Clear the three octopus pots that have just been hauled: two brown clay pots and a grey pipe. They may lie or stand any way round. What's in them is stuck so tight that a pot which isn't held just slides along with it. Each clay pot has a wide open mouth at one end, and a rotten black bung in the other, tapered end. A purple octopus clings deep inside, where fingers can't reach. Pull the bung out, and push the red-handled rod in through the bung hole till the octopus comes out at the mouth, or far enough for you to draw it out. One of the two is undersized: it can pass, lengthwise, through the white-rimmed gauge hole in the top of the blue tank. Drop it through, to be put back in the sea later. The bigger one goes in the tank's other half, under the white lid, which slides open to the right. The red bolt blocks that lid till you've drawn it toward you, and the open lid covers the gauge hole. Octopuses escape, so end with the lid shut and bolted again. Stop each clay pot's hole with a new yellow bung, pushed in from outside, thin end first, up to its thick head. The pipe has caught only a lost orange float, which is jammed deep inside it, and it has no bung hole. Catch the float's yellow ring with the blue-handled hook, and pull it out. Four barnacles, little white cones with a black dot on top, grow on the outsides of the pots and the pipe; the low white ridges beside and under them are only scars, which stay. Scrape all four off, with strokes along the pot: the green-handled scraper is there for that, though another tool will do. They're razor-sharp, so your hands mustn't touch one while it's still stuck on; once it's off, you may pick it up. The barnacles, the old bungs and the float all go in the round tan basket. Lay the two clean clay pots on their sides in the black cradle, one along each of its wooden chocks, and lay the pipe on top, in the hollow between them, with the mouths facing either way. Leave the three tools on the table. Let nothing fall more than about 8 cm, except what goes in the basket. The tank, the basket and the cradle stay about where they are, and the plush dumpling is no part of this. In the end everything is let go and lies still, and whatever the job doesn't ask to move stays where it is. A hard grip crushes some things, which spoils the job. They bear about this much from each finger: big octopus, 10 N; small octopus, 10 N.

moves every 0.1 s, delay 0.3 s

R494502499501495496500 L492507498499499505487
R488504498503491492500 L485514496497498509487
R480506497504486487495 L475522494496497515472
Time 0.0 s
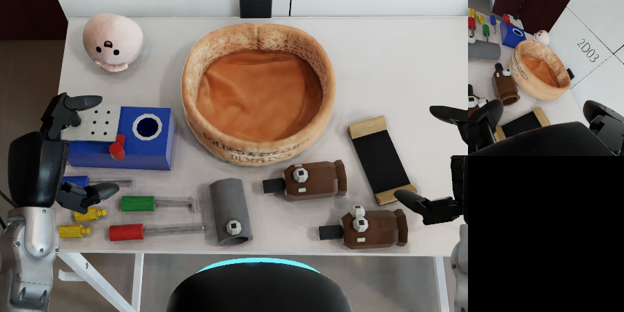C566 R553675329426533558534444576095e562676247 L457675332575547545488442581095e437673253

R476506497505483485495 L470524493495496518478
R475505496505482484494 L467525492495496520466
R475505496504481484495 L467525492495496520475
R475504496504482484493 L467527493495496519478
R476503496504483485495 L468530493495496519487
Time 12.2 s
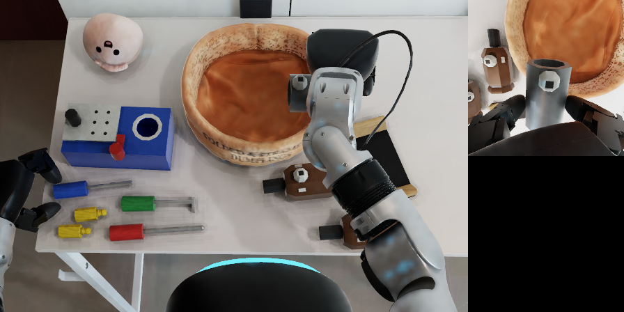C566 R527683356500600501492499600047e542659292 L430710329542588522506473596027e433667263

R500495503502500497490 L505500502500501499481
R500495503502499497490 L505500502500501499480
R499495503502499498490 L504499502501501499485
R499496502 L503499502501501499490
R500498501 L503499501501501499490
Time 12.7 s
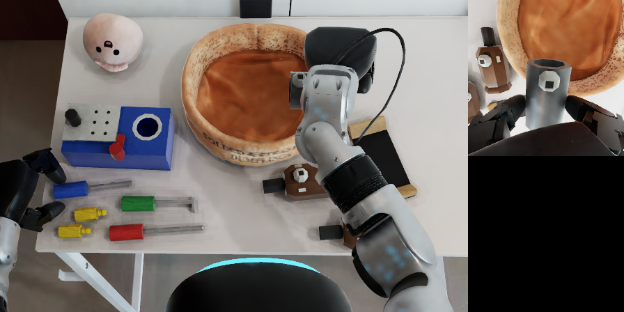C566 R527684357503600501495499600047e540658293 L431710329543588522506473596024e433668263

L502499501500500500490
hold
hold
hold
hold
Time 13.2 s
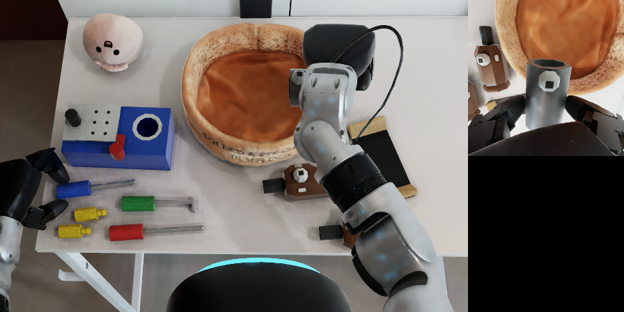C566 R527683357504600502494498600047e539657293 L432710330543587522506473596023e434668263

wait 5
L496499501501502500490
L493499501501504500490
L493500500500504500490
L493501498499504501490
L493501498500504501490
L493499500500504501490
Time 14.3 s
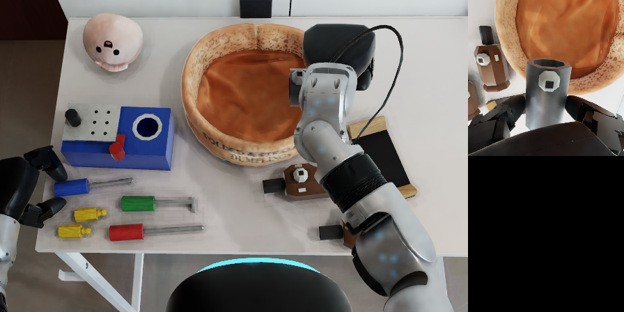C566 R527683357504600503494498600047e539657293 L431709330544587522508472596023e434667265

L492500498499504501490
L491501498499505501490
L494501496499503501490e503488522
L496504493
L499505493
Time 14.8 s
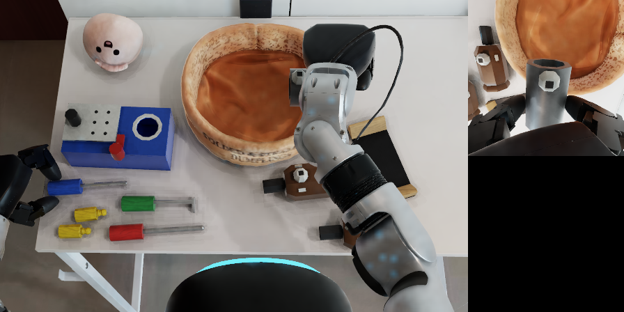C566 R527683357504600503494498600047e539657293 L429709331545587520513471595023e434664271

L499501498
hold
hold
hold
hold
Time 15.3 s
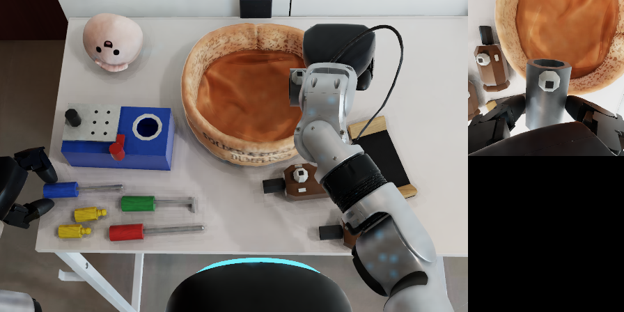C566 R527683357504600503494498600047e539657293 L428709330545587518515473595023e435662276

hold
hold
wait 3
L499500500500500500522
L500500500500500500522
L500500500500500500517
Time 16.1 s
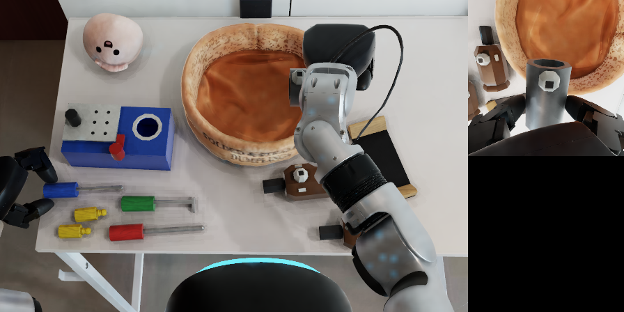C566 R527683357504600503494498600047e539657293 L428709330545588518515473595023e435662276

L500501500500500500511
L500501500500500500508
L500501500500500500507
L500501500500500500506
L500501500500500500505
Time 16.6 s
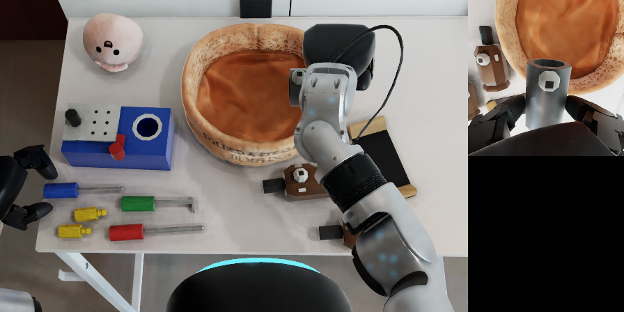C566 R527683357504600503494498600047e539657293 L428709330545588518515472595034e435661276

L500501499499500500505
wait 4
L502503501498499501500
L503501500498497503500
L506502500496495505500e492517458
L509502499496494506500e492519453
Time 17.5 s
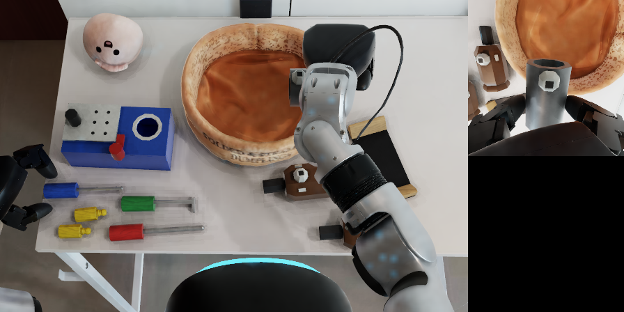C566 R527683357504600503494498600047e539657293 L427709330545588518515473595036e434662275

L511498503495490507500
L513502501492492505500
L514502501495494503500
L511502501497497501500
L507501500
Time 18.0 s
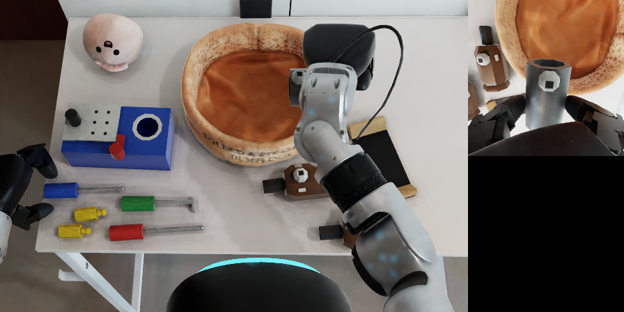C566 R527683357504600503494498600047e539657293 L428709330534592517510479597036e432666265

L504501499500500499472
L503501499500500499472
L502500499501500499479
L500499500501500500491
L500499500501500500491
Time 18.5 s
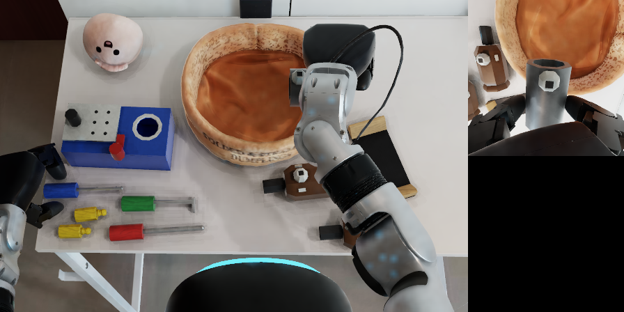C566 R527683357504600503494498600047e539657293 L431710330532594514506483598027e433667262

L499499501501500500491
hold
hold
hold
hold
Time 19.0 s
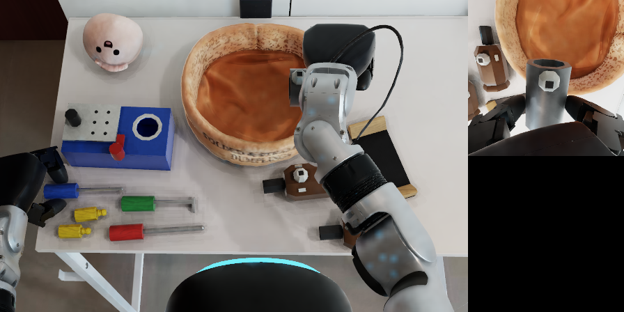C566 R527683357504600503494498600047e539657293 L432710330533593514506483598022e433667262

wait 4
L501487496
L501476491
L506457492
L511444499501500499490
L526443510501501499490
L537449517501502499490
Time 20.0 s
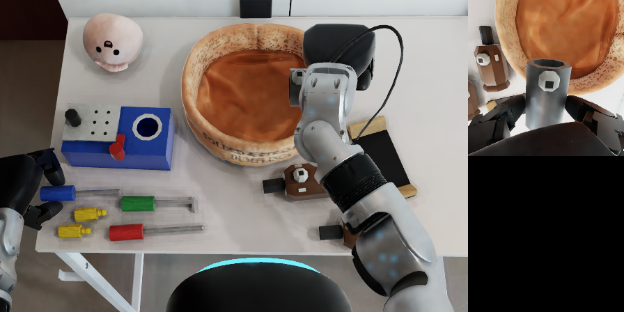C566 R527683357504600503494498600047e539657293 L431706327532594513507484598022e432667259

L540464520
L538478517
L534488516
L523493510
L523495511498500502490
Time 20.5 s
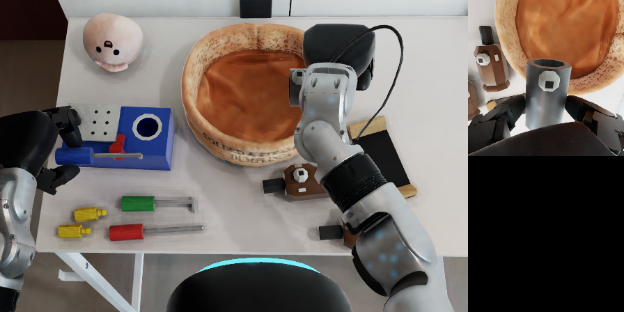C566 R527683357504600503494498600047e539657293 L445685333534593515509481598022e430664262

L527495514
L534493519
L522497513499500501490
L522498513
L526496515
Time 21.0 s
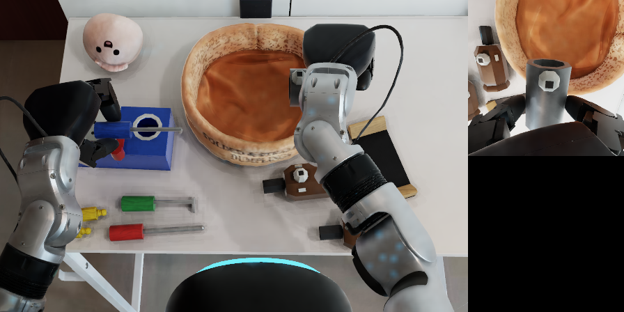C566 R527683357504600503494498600047e539657293 L458680340534593514510481598022e435665272

L535493520499501501490
L523497514
L523497513
L525495515
L530492517
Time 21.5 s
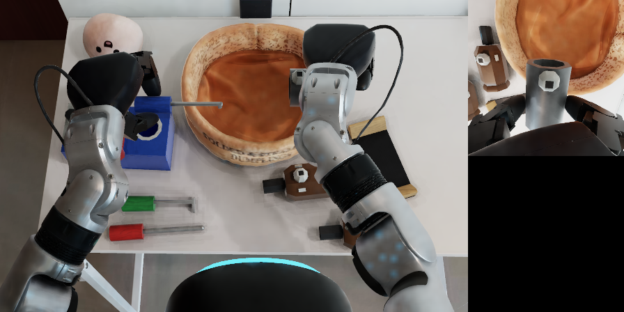C566 R527683357504600503494498600047e539657293 L471677347535593513512482598022e444665283

L523494514500500502490
L518495511
L516494509
L514494508
L511494507501501502490
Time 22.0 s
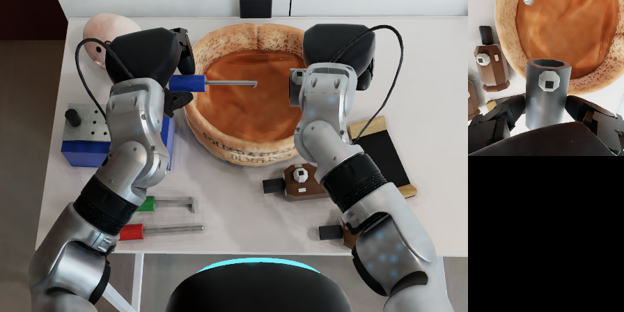C566 R527683357504600503494498600047e539657293 L481674353535593512512483598022e452662290

L509494506
L509494505
L511494505
L510494505
L510494505
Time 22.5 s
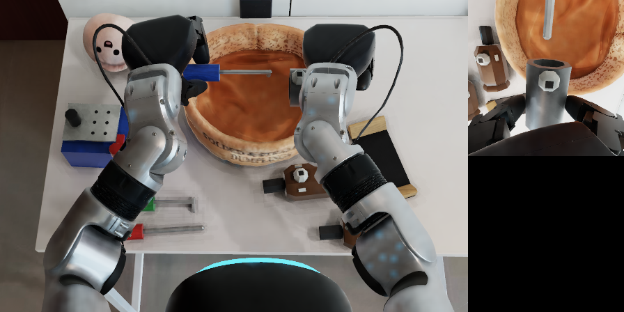C566 R527683357504600503494498600047e539657293 L486673356534593511512484598022e456659293

L507495503
L505496502
L503496501
L503496501
L504495501
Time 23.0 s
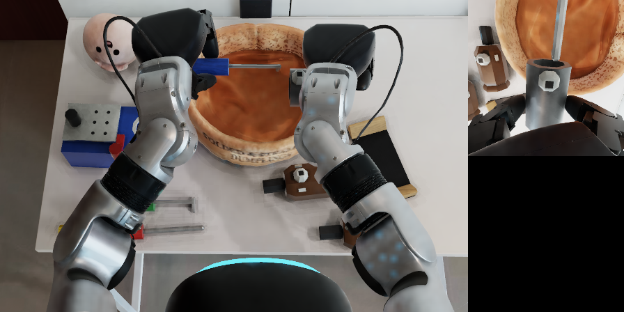C566 R527683357504600503494498600047e539657293 L488672357534593511512484598022e459658295

L504495501
L503496500
L501498500
hold
hold
hold
